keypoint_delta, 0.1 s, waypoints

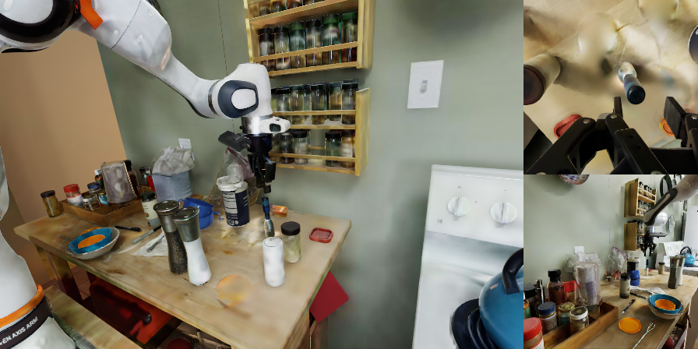R -22 298 763, -1 100 1, -44 -1 90, 44. Camera 467, -3 32 95, 100 9 0

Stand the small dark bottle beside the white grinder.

R504553500503500494496501501
